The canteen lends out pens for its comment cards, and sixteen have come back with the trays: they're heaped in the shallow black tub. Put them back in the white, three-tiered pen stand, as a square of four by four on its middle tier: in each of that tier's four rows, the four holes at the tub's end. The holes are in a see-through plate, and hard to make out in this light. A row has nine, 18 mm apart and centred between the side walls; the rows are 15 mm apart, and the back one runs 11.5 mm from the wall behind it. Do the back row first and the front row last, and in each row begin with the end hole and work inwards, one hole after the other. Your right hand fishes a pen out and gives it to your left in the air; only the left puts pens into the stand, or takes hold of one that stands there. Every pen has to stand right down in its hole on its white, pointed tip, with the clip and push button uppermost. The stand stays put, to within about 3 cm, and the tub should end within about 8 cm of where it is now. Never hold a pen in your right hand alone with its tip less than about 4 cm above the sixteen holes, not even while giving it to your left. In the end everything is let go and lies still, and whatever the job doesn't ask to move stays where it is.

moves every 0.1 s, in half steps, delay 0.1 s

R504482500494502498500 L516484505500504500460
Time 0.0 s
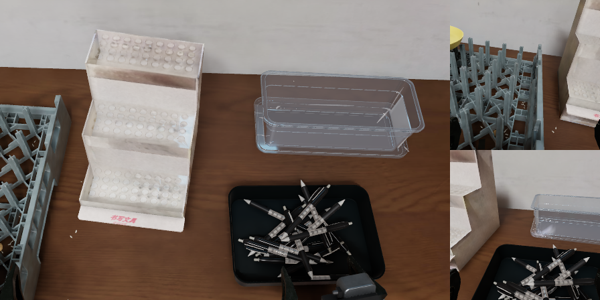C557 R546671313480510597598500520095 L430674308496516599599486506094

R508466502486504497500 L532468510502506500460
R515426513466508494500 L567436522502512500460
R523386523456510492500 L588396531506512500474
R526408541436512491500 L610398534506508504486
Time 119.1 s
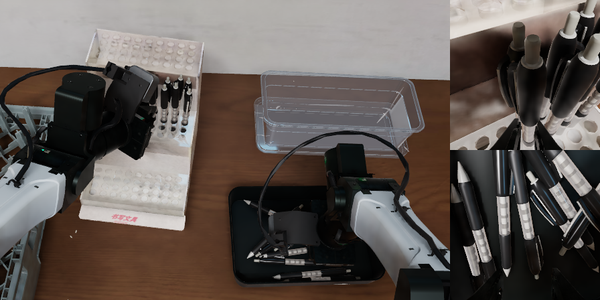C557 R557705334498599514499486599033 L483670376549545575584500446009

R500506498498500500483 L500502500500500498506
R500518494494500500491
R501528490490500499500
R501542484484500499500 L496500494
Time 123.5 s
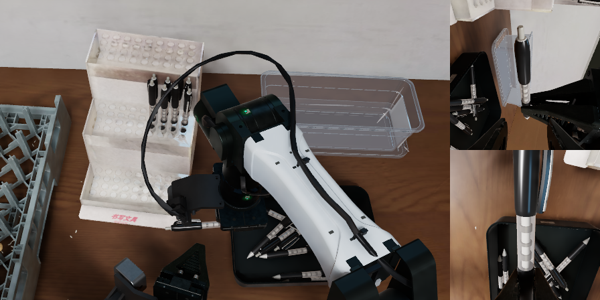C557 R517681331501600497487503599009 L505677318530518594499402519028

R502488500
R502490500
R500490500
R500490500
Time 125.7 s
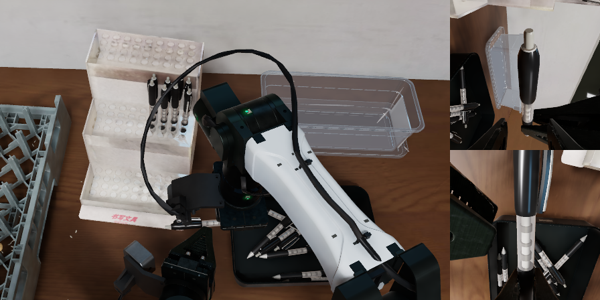C557 R517679331501600499487501599009 L508678326530516594495402518028

L508506528
L509506525
L507504512
L506502504
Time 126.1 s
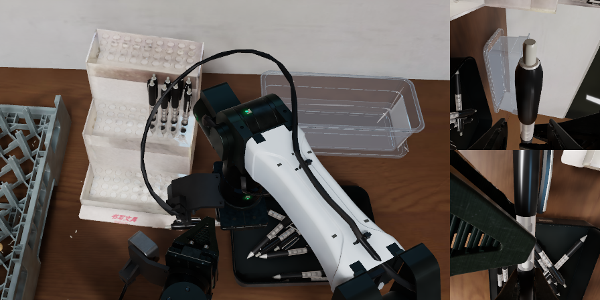C557 R517679331501600499487501599009 L509678330530516594494402518028

hold
hold
L500502500500502502472
L500502500500500502472
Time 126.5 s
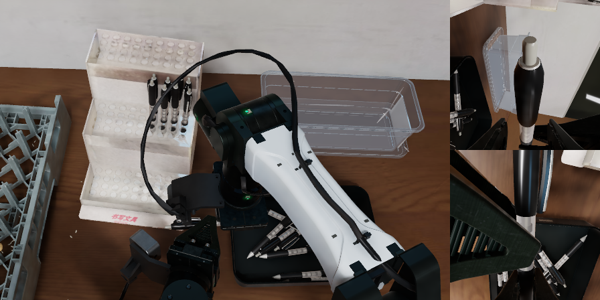C557 R517679331501600499487501599009 L509679330531516594495402519009

L500498500500500500492
L500500500500500500492
L500500500500500500492
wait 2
R500502500500500500515
R500502500500500500515
R500502498500500500512
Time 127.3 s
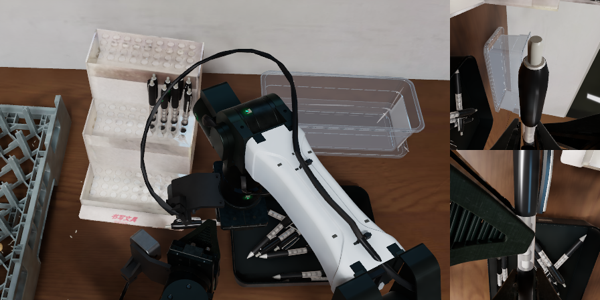C557 R517679331501600499487501599022 L509679330531516594495402519009

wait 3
R500490496502500502500
R502476494506500504500
R514462493516514509500 L488500497
R526454493521528511500 L478500495
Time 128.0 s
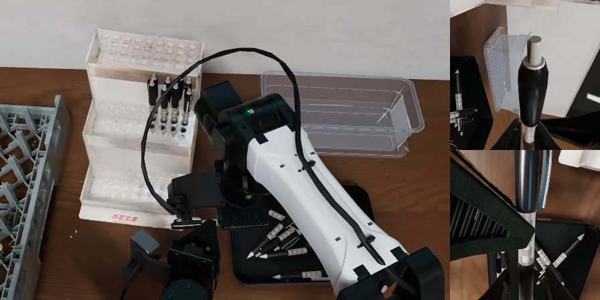C557 R518676331499600502487498599023 L509679330531516594495402519009

R552472493521564515510 L456488498503504516492
R574498496519592519510 L438480497506510532492
R595526493513618523505 L435454513517522563492
R599538489510630529500 L445442525523532587492
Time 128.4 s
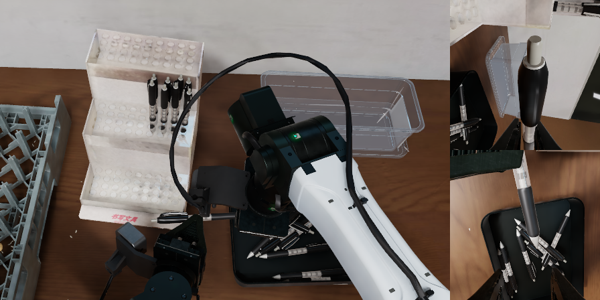C557 R527672330492598520524482595032 L500676333530519594508402517009

R601540489510638535500 L460436532532544610492
R603540489510640539500 L476426535540554618492
R599538489510636543500 L488410539548562621492
R593538489508630544500 L490408538551566623492
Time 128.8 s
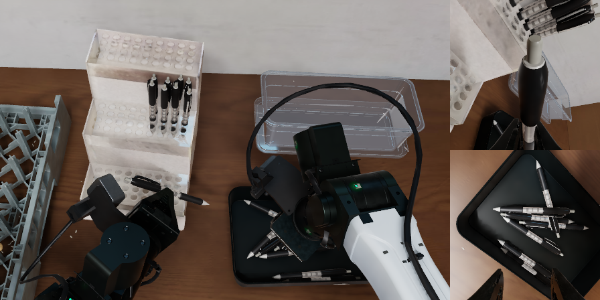C557 R544677329494593535582484556032 L490669341534529589562422502009

R571532490506604538500 L488406537558570621492
R548528493504580532500 L488406539560572619492
R524520495501550522500 L491408550557566603492
R512516495497528514500 L499410558551560587492
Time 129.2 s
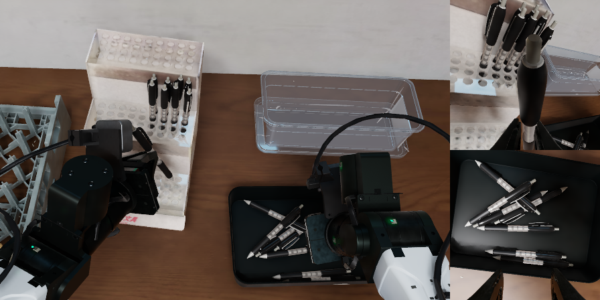C557 R553680328498591542598495517032 L485659349542534584589464470009

R504512498498516508500 L520444567537544560492
R502512498498510506500 L538482568522530539492
R502512498498508506500 L555516559509520521492
R502510498498506504500 L559528551503512512492
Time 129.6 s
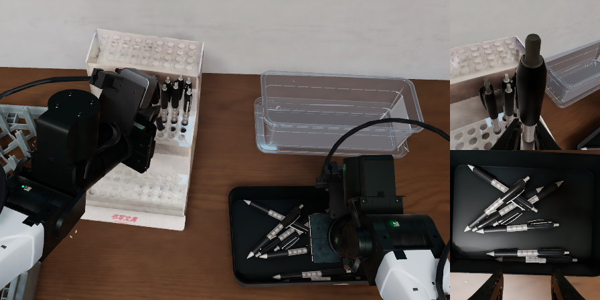C557 R554680328498591542600498509032 L487649362549533581586497449009

R502508498 L550522537502506506492
R500506500 L547508523504506502492
R500506500 L529496512
L518490505
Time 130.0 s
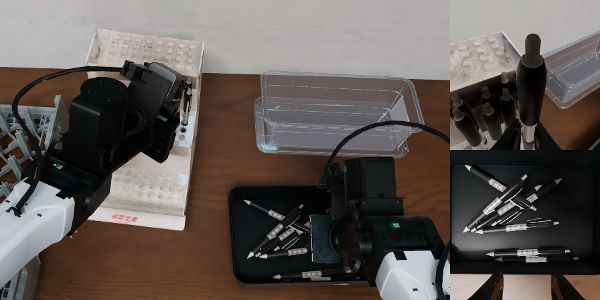C557 R555681328498591542600499507032 L494655369551535578584500445009

L512492501
L512492501
L512492501
L512492501
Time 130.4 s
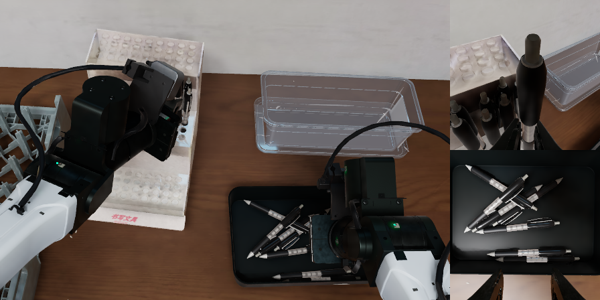C557 R554681328497591541600500507032 L494654369551535579584500445009

L508496500
L504500500
hold
hold
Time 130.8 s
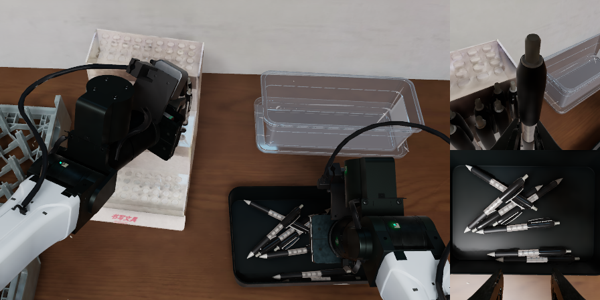C557 R554681328497591541600500507032 L495654369551534579584501445009

hold
R487514509490516501500 L502506502
R475526517480532501500 L502514504498500500492
R448546539466572494500 L502530506494500502492
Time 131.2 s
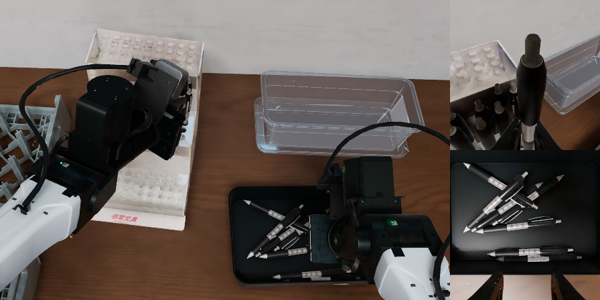C557 R554684328498593537600501504032 L495654369551534579584501445009

R429548562463604486500 L504542506492500504492
R424560578474628471500 L504554508490500503492
R432566578484642457500 L504560508488500505492
R450550567502620456500 L502560506488500505492
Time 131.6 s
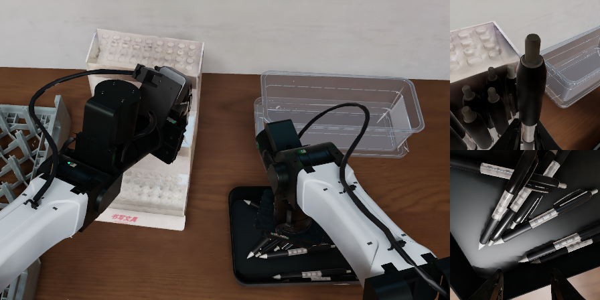C557 R539699335521598498588481457033 L496662371550539577584500445009

R465538560516596461500 L502558506488500505492
R486508539519560473500 L500542502490500503492
R494490530519534483500 L500530502494500502492
R499484518515516489500 L500514500
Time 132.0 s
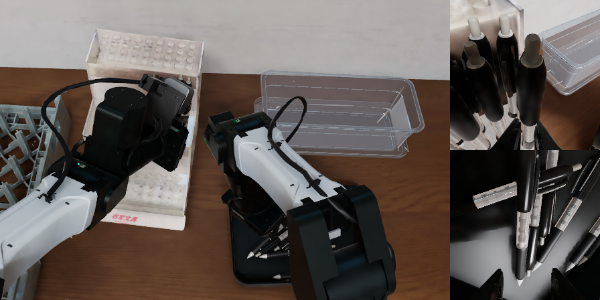C557 R534706340532594489564470429033 L496669372550544575584499445009

R499484516511506491500 L498508498
R499486514509500490500 L498506498
R499486514506498492500 L498506498
R499490510504498492500 L498506498
